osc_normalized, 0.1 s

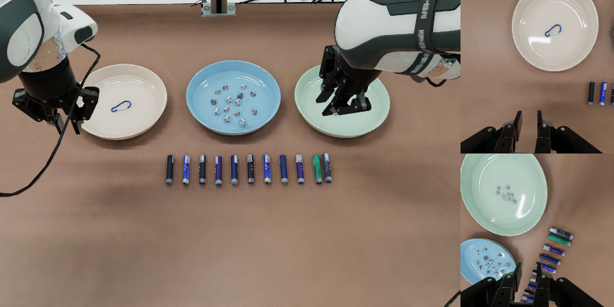R 567 -188 147, 7 27 -96, -94 -30 -15, 25. L 518 261 151, 0 0 -100, 2 -100 0, 25. Camera -8 -2 854, 55 -1 -83, -1 -100 1

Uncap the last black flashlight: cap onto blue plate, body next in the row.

[-0.048, -0.072, 0.008, -0.061, 0.011, -0.003, 0.42, -0.006, 0.084, 0.012, 0.003, -0.003, 0.002, 0.43]
